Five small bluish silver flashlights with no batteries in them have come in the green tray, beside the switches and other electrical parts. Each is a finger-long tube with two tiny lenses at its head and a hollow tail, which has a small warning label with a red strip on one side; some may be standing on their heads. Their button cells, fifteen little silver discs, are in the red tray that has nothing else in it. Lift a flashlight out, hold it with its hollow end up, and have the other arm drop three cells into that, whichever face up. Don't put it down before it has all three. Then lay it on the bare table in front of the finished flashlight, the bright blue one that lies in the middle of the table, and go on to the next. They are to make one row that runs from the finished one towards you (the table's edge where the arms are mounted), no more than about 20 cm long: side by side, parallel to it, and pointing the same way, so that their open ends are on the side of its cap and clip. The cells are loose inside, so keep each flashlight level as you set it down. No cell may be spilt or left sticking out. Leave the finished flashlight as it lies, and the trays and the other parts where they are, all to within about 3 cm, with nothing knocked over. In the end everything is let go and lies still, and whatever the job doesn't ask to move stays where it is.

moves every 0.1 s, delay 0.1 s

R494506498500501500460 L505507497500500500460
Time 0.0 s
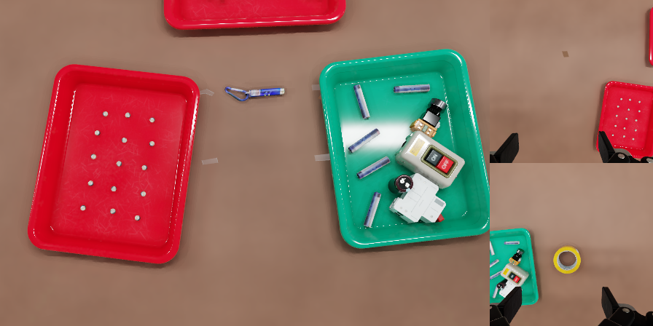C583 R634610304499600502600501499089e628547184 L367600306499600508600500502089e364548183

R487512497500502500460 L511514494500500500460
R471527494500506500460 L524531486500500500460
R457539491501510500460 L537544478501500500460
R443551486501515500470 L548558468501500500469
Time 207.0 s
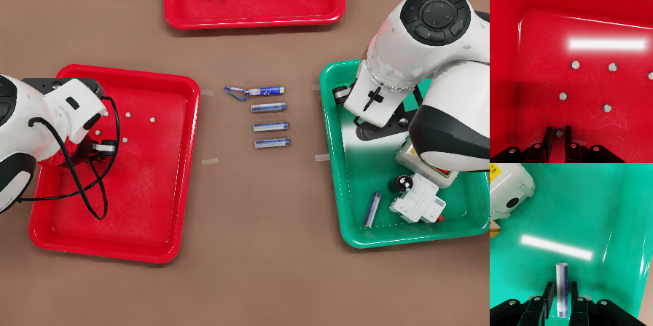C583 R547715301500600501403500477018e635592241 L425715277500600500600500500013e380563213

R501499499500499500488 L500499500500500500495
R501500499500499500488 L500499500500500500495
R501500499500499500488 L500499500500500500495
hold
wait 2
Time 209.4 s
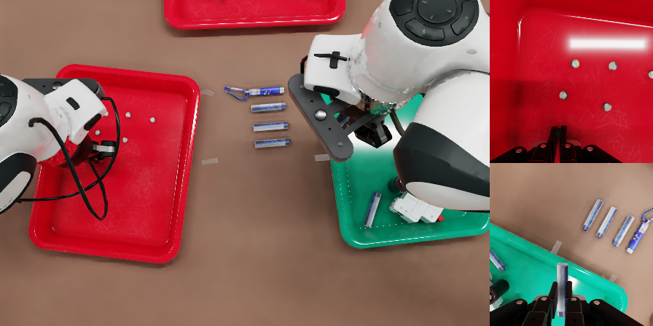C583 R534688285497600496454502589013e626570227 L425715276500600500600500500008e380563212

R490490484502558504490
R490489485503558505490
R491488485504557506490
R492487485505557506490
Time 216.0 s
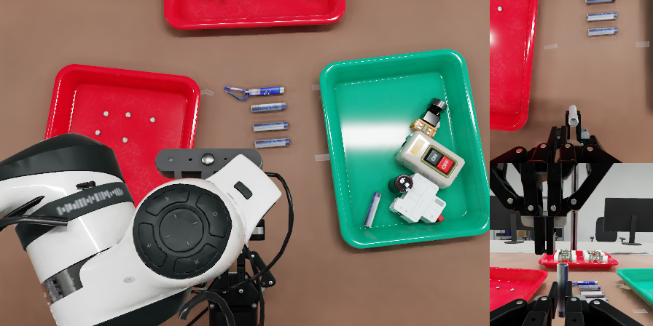C583 R490690246499502600600501501013e557591191 L486678244500600502600500501008e392556193

L515509505
L513508505
L512507505
L512506505
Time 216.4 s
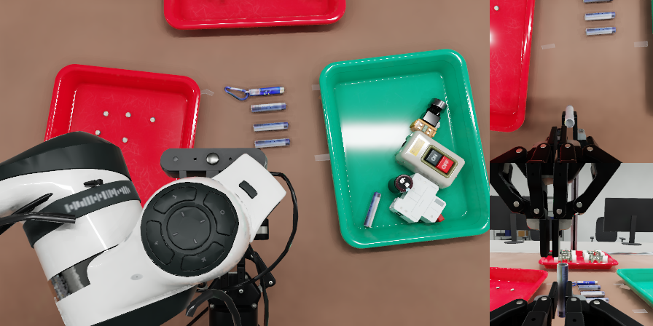C583 R490690246499502600600501501013e557591191 L487679244500600502600500501008e393557195

L511506504
L508505503
L505503502
hold
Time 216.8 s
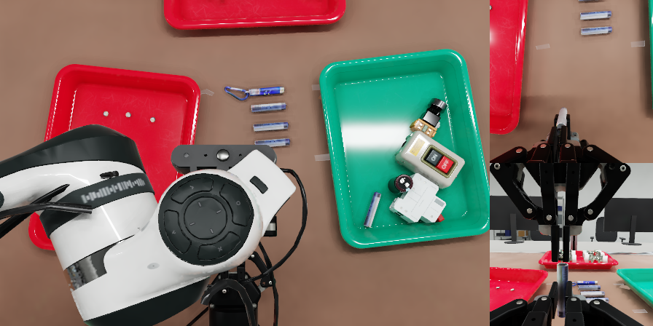C583 R490690246499502600600501501013e557591191 L489680245500600500600500500008e395559197

L499498501
L497497500
L497497499
L497497499
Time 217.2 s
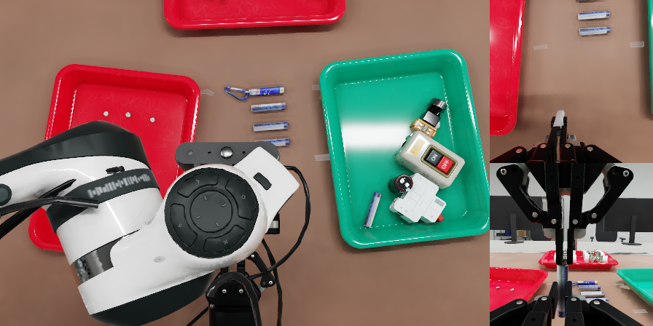C583 R490690246499502600600501501013e557591191 L490681246500600500600500500008e395560198

L497497499
L497497499
L497497499
L497497499
L497498499
L497499499
L497501499
L497502498
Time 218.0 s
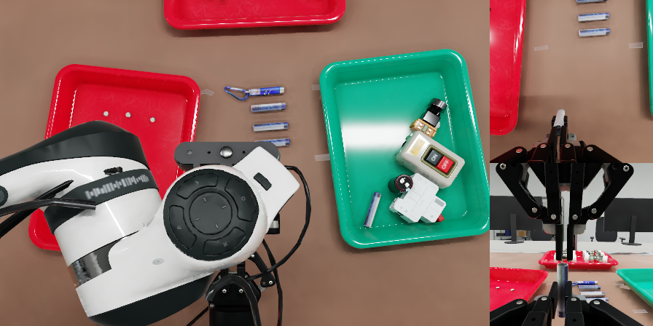C583 R490690246499502600600501501013e557591191 L490680246500600500600500500008e395559197

L498502498
L499501499
hold
hold
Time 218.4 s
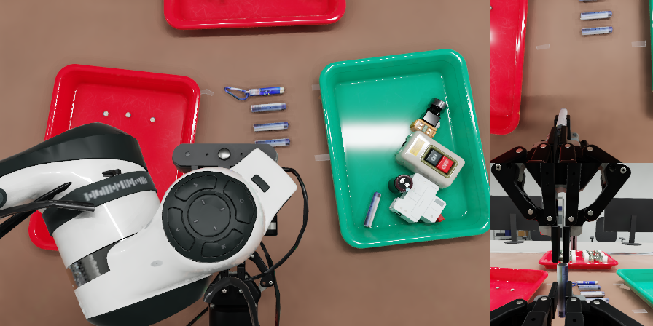C583 R490690246499502600600501501013e557591191 L489680245499600500600501500008e395559197

hold
hold
hold
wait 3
L500500500500500500514
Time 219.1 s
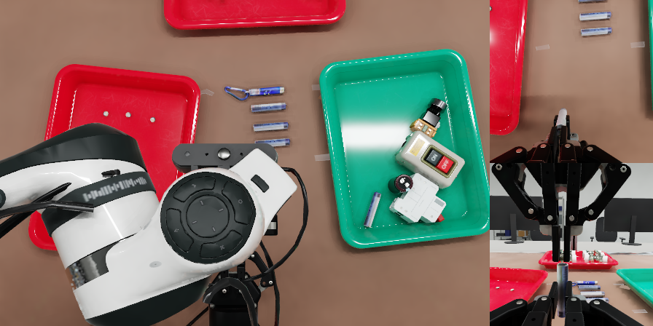C583 R490690246499502600600501501013e557591191 L489680245500600501600500500008e395559197

L500500500500500500512
L500500500500500500512
hold
hold
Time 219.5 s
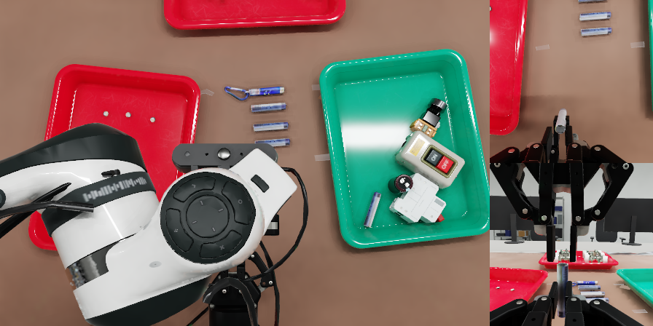C583 R490690246499501600600501501013e557591191 L489680245500600501600500500020e395559197

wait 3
L496493500
L491486501
L477484514
L463484526
L452502543
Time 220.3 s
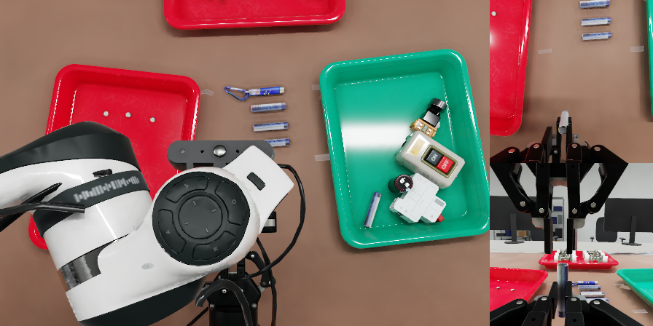C583 R490690246499501600600501501013e557591191 L487678248500600503600500501020e393558196

L447520555497501500500
L448536561496501499500
L453545563496502498500
L459551564496502498500
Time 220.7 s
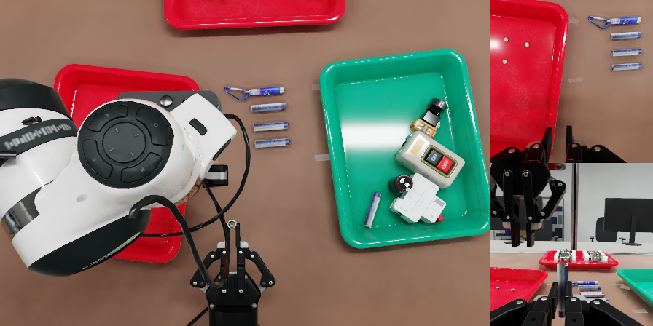C583 R490690246499501600600501501013e557591191 L470680264498600504600502502020e389557198

L463553565496502498500
L469554562497503499500
L474553562498503499500
L485551549498503499500
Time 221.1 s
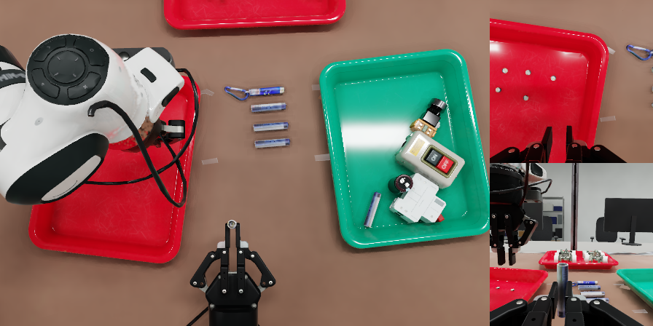C583 R490690246499501600600501501013e557591191 L455694282499600502600501503020e387563208

L493549537498503499500
L501542524498503499500
L505536516499503499500
L507528512499503499500
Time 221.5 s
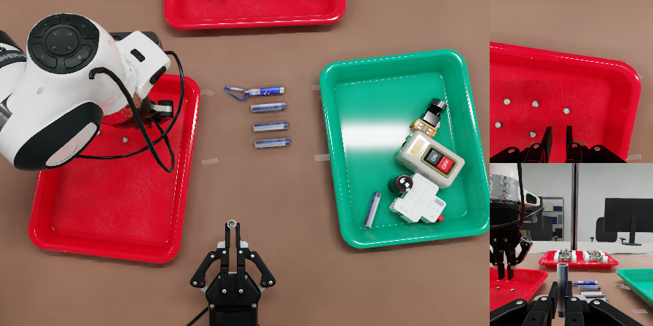C583 R490690246499501600600501501013e557591191 L450706291499600501600501503020e388570217

L506522510499503499500
L505518509
L505515509
L505514509
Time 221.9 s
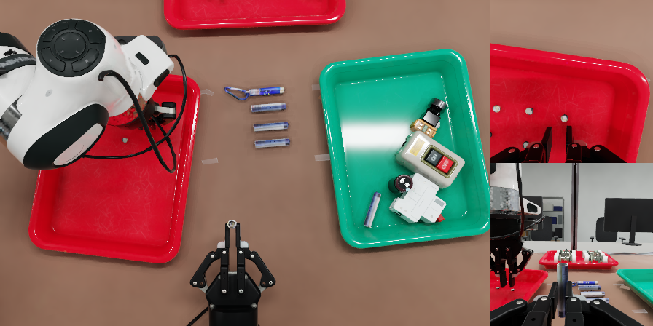C583 R490690246499501600600501501013e557591191 L450711291500600501600500502020e389573220

L505513509
L505512509
L505511508
L505511508
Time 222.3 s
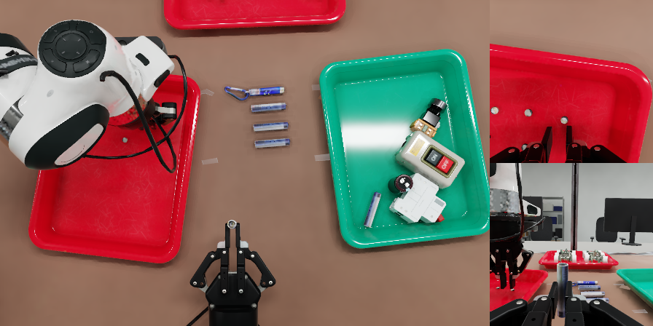C583 R490690246499501600600501501013e557591191 L450712291500600501600500502020e389573220

L505510508
L504510507
L503508505
L501504502
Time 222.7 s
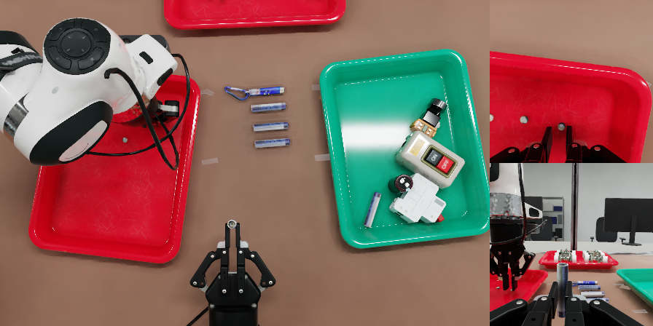C583 R490690246499501600600501501013e557591191 L451714293500600501600500500020e389575222

L500500501
L499497499
L498498497
L498498497
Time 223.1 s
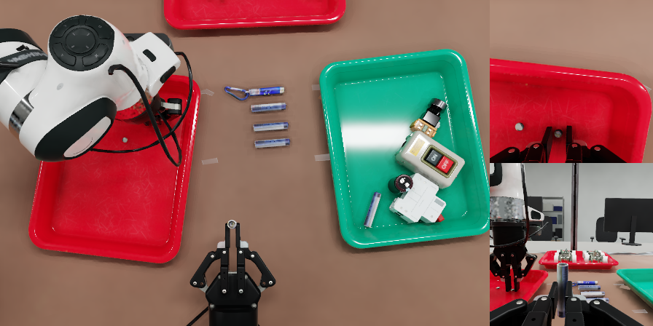C583 R490690246499501600600501501013e557591191 L452715294501600501600499500020e390577223

L498498497
L499498498
L499497498
L499497498
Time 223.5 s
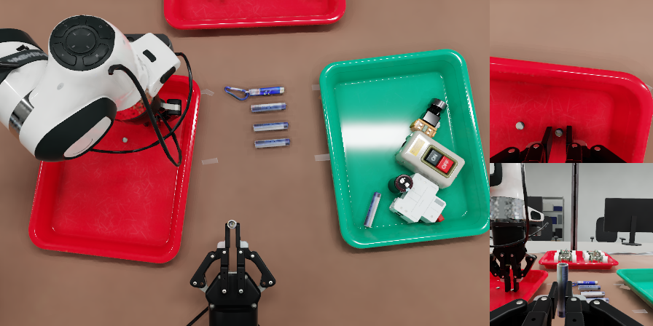C583 R490690246499501600600501501013e557591191 L452715294500600500600500500020e390577223

L499498499
L498498499
L498498499
L499498499
L499498498
L499498498
L499498499
L499499499
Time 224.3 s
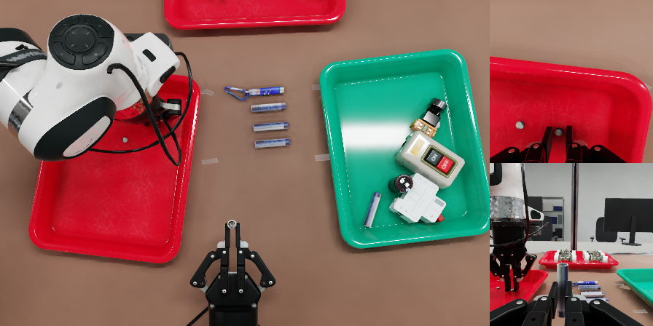C583 R490690246499501600600501501013e557591191 L452715294501600500600499500020e389577223

L499499498
L499500498
L499501498
hold
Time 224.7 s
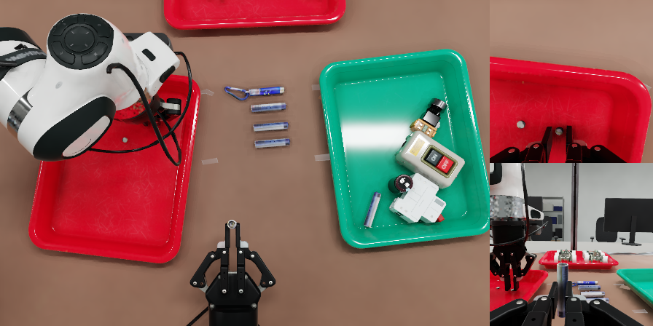C583 R490690246499501600600501501013e557591191 L452714294500600500600500500020e389576223

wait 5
L500502501
L500502501
L500503501
L500502501
L500502501
L501502502
L501502502
L501502502
L500502502
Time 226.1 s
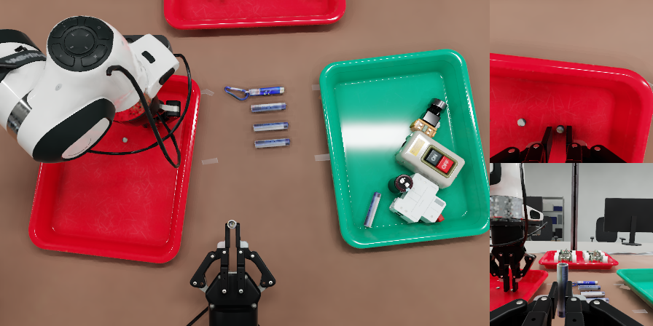C583 R490690246499501600600501501013e557591191 L451715293500600500600500500020e389576223

L500502501
hold
hold
hold
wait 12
